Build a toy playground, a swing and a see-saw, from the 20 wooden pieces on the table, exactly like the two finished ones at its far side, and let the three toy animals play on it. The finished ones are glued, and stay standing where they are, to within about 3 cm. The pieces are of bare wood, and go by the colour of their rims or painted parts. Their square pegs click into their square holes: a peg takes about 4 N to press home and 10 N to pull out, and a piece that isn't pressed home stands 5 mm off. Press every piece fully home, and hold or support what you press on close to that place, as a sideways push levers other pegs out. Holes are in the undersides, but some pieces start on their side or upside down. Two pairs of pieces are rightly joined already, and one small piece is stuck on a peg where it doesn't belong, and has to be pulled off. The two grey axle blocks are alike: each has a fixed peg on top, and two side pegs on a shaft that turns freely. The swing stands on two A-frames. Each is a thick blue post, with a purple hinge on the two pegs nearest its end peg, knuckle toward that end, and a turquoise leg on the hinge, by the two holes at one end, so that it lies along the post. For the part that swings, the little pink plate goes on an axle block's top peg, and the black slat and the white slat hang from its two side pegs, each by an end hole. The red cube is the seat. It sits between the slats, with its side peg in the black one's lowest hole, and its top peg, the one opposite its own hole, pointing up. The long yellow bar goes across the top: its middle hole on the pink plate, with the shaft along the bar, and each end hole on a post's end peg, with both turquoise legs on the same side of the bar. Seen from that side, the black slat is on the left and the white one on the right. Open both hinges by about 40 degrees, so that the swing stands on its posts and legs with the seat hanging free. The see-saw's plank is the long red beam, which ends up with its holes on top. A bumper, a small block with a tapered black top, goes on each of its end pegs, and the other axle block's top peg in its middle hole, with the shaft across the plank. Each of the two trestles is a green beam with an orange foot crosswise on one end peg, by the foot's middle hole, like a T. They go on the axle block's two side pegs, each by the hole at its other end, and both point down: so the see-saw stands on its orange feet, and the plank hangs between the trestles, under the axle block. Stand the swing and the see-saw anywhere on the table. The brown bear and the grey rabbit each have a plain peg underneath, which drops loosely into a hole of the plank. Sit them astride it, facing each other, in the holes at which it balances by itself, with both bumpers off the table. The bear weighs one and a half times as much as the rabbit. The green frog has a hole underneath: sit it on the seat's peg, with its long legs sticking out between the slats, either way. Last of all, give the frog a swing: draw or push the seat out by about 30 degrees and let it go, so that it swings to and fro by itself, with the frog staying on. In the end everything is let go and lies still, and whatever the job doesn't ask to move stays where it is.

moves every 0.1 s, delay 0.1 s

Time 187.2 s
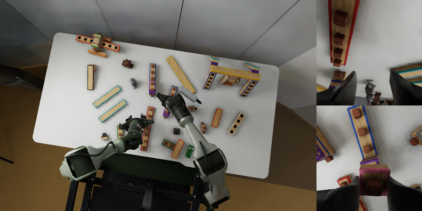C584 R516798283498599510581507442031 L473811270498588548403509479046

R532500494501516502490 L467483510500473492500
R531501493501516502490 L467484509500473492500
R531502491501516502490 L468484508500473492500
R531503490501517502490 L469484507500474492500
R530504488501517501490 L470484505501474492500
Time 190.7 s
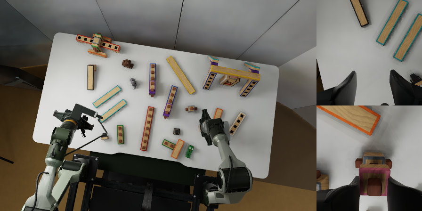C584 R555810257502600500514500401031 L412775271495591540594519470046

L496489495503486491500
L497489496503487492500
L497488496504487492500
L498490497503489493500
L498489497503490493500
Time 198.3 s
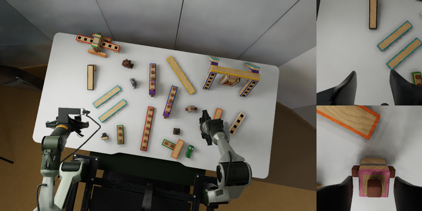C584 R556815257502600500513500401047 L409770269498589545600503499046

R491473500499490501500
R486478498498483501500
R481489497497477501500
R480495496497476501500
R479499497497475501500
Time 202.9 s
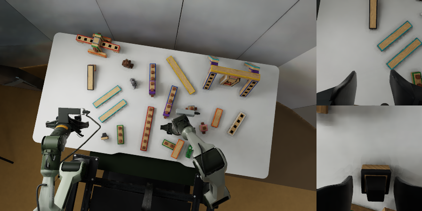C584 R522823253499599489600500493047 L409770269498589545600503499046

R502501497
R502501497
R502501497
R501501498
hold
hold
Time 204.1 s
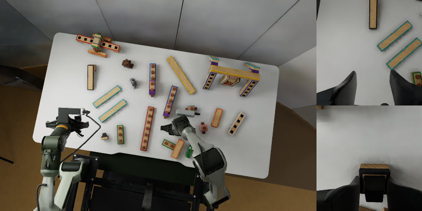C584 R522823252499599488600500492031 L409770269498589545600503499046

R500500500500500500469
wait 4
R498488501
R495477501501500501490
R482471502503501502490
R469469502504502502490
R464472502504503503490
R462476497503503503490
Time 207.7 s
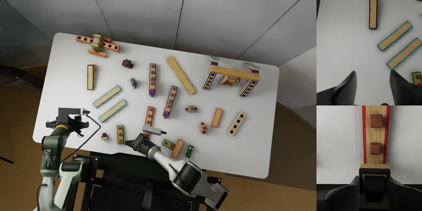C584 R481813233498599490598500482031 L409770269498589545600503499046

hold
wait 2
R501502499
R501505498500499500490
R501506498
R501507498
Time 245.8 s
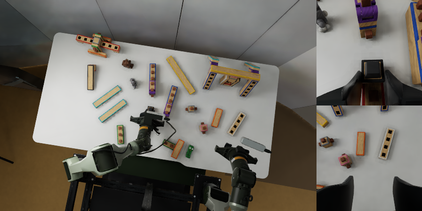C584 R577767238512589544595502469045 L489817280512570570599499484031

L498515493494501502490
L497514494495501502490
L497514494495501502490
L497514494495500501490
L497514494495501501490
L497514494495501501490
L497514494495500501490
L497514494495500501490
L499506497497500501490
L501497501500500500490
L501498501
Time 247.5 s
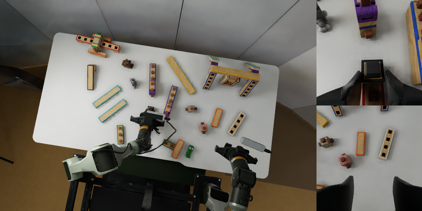C584 R577767238512589544595502469045 L489818279512572569599500483040

L500498501
L499498502
L499497502
L499497502
L499498502
L499498502
L499498502
hold
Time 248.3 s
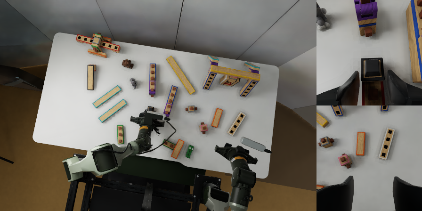C584 R577767238512589544595502469045 L489818279511572569599500483038

hold
hold
hold
L500500500500500500511
L500500500500500500511
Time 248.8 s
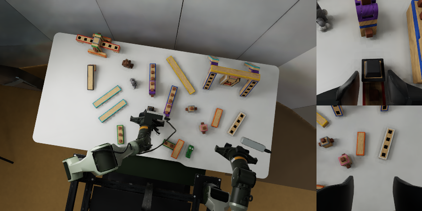C584 R577767238512589544595502469045 L488817280511571569599500484040

L500500500500500500507
hold
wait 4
L499490491500501500500
L498480482500502500500
L503473480500510501500
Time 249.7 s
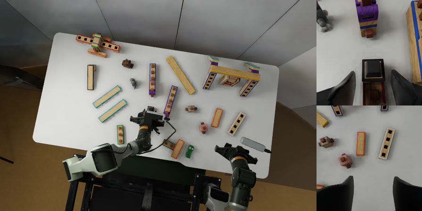C584 R577767238512589544595502469045 L488816279512571569599500483048

L509472480500518502500
L516478485501524503500
L522484487500527504500
L525488488501528504500
L525490488501528505500
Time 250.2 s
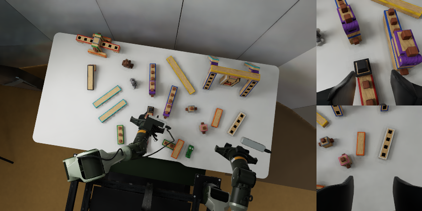C584 R577767238512589544595502469045 L493806274526570567592503461048

L523491488502528505500
L522492487502528506500
L521493487503528507500
L520493486503527507500
L518493486504527507500
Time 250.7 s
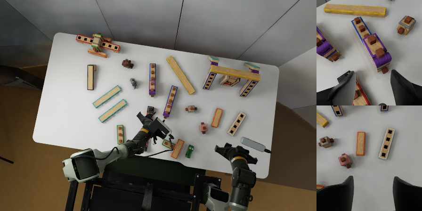C584 R577767238512589544595502469045 L502802271543570557572511432048

L518492486504527507500
L518492487505527507500
L517491487506526507500
L516491488506526508500
L514491488507526508500
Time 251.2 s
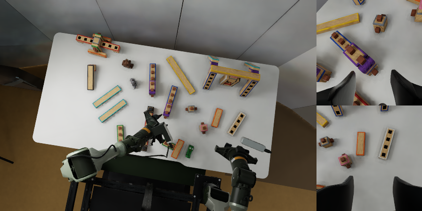C584 R577767238512589544595502469045 L508800267554572544540524412048

L512492490507526508500
L510493491508525508500
L509493492508524509500
L507493493508523510500
L505494495509524510500
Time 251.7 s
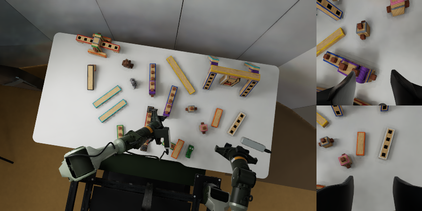C584 R577767238512589544595502469045 L511799264558574535509536407048

L504495497510523511500
L502496499510523511500
L501496500510523512500
L499497503511522512500
L497499504511522513500
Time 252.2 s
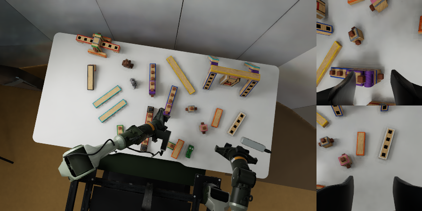C584 R577767238512589544595502469045 L513797264556578528476548416048

L495501507511521514500
L494502509511520515500
L492504512511519516500
L490505514512519517500
L488506517512519517500
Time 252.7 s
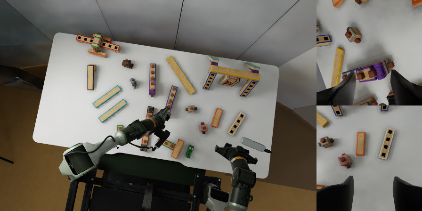C584 R577767238512589544595502469045 L511797269549583527444554437048

L487506519512518518500
L486507521511517518500
L485507523511516519500
L483507525511516520500
L482507527512515521500
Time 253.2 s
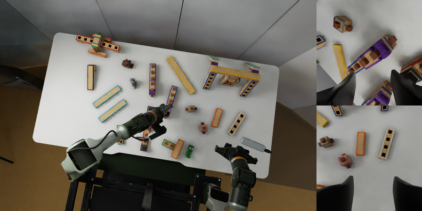C584 R577767238512589544595502469045 L507799277538587531423548459048

L480508529512514522500
L479508531511514522500
L478508533510513523500
L478508534510513523500
L479509534510511523500
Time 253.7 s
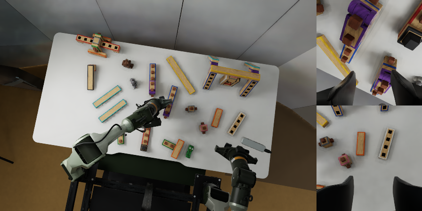C584 R577767238512589544595502469045 L500802290521589540406530482048

L481509532509510521500
L483508527507508518500
L487508521505505514500
L490508517503503511500
L493508514502502509500
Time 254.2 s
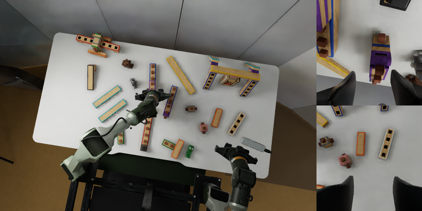C584 R577767238512589544595502469045 L495805301508587548401511496048

L494507511502502507500
L494506509501501506500
L494505508501501506500
L494505509501501506500
L494505508501501506500
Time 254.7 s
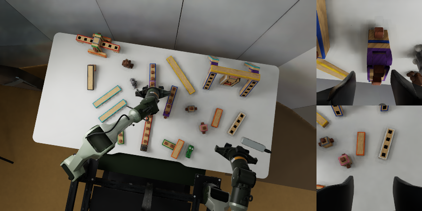C584 R577767238512589544595502469045 L495808305504587550400506499048

L494504507501501506500
L495502504501501505500
L495501502500500504500
L495500501500500503500
L495500500
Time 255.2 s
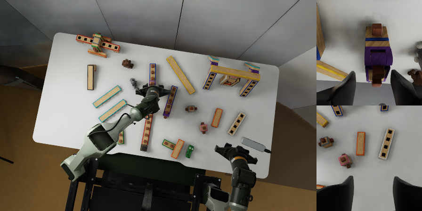C584 R577767238512589544595502469045 L494810307503586551400503500048

L495500500
L495500500
L496500500
L497500500
hold
hold
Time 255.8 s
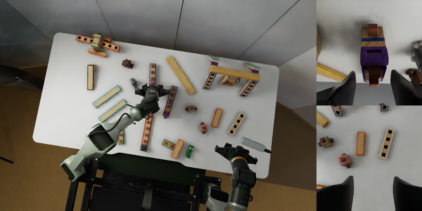C584 R577767238512589544595502469045 L493810307501586551400501500048

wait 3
L500506503
L500511506
L500513507
L501509505
L502506505
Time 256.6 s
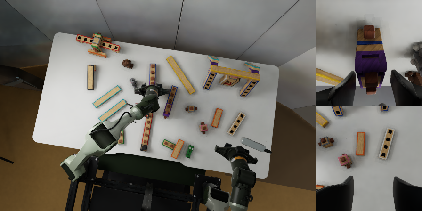C584 R577767238512589544595502469045 L492813309498586550400498500048

L504505505
L505506506
L505507506
L505507506
L504505505
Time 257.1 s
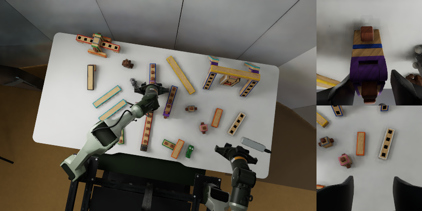C584 R577767238512589544595502469045 L491816310498586550400498500048

L505502503
L505500502
L505499501
L505499501
L505499501
L504500501
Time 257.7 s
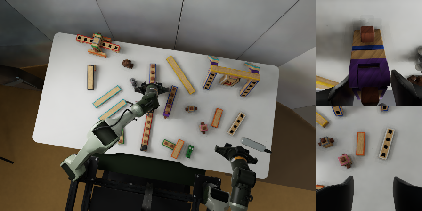C584 R577767238512589544595502469045 L492817311498586550400498500048

L502500500
hold
hold
hold
hold
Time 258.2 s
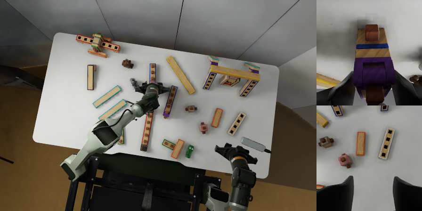C584 R577767238512589544595502469045 L493817312500586551400500500048

L499500499500500501460
L499500499500500501460
L499500499500500501466
L499500500499500501470
L499500500500500501470
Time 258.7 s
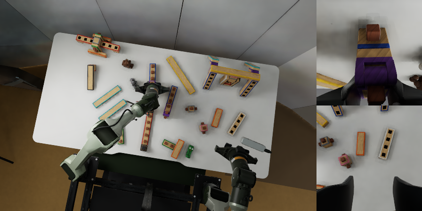C584 R577767238512589544595502469045 L493817312500586551400500500031

L500500500500500501470
hold
hold
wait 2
L501487502500499499490
L502475505501499498490
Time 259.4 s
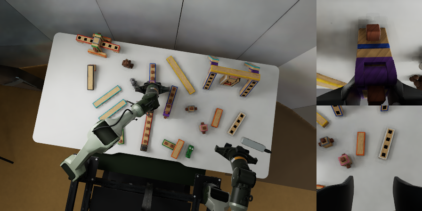C584 R577767238512589544595502469045 L493817312500586551400500500031

L502462516504494493490
L502452527507489488490
L493451533508483486490
L483456532507479485490
L473463525505477486490
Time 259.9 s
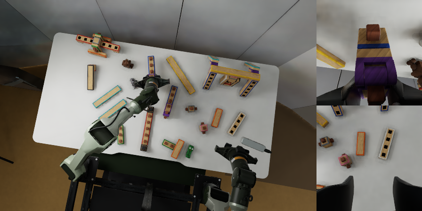C584 R577767238512589544595502469045 L491804321501583556402510486031

L468467521504477487490
L477475514503484491490
L473479509502484492490
L467482506501483492490
L472485503501486493490
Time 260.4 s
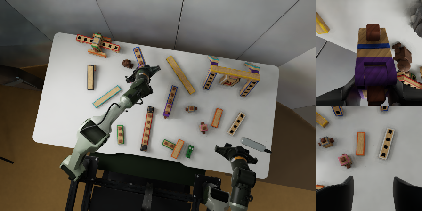C584 R577767238512589544595502469046 L481796327496581558409522464031

L467486502501484493490
L463487499501483493490
L468488498501484494490
L464489496501484495490
L462490493500483495490
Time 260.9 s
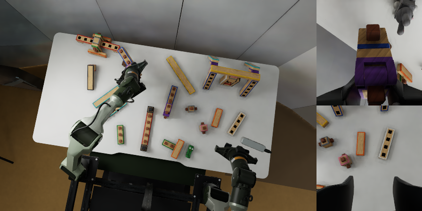C584 R577767238512589544595502469046 L468793328490582557421528445031

L463491492500485496490
L461494489500484496490
L460496485500484496490
L461497484499484497490
L461498482499484497490
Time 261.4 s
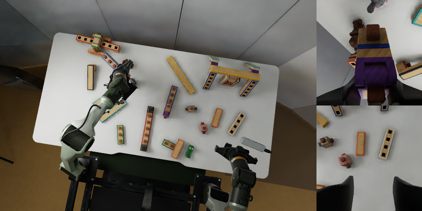C584 R577767238512589544595502469046 L450792323480584551438529427031

L461499480499484498490
L460501477499484498490
L472500483499488499490
L473501482499489499490
L472502478499488499490
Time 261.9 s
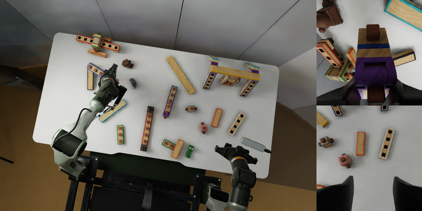C584 R577767238512589544595502469046 L438794316473586544452528417031

L466504473498486500490
L474503480499490500490
L474503479499490500490
L473504475498489501490
L470506470497488501490
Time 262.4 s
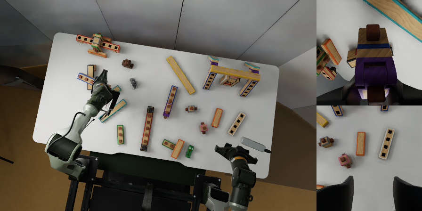C584 R577767238512589544595502469046 L427796307467587536465525410031

L476505477498491501490
L477506475498491501490
L476507472497490502490
L472509466496489502490
L478506474497491502490
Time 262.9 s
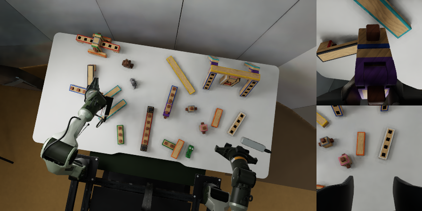C584 R577767238512589544595502469046 L417800297461588527477519405031

L479506473497492502490
L479507470496491502490
L475510464495490503490
L481507472496492503490
L482508470495493503490
